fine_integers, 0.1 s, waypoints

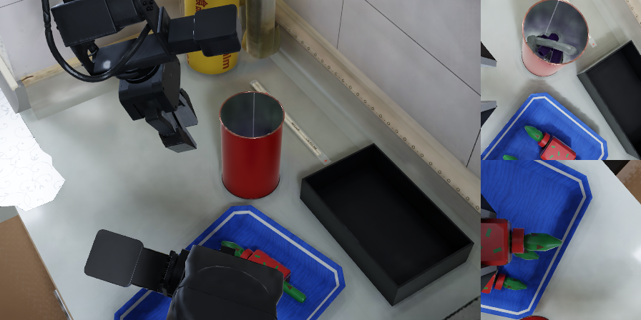R 282 -40 103, 19 43 -88, 70 57 43, 42. L 350 142 179, 32 -12 -94, -53 -84 -8, 33. Camera 90 -409 829, 35 55 -76, 85 -53 0
28235,-4017,10257,-12420,-27824,-7639,4185,35019,14213,17943,29481,-8723,5362,3251

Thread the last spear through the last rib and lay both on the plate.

27367,-4057,9570,-14389,-26512,-5610,0,40495,17057,20716,29636,-8723,5531,3372
